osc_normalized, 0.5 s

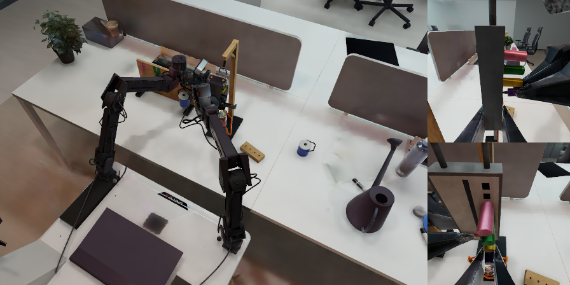R 412 -24 291, 90 8 -43, 10 -99 2, 11. L 450 16 283, 9 -100 -1, -100 -9 3, 18. Camera -399 -448 1189, 53 30 -80, 49 -87 0

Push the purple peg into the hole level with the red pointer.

[0.082, 0.004, -0.002, 0.000, 0.000, 0.000, 1.00, 0.000, -0.001, 0.000, 0.000, 0.000, 0.000, 1.00]
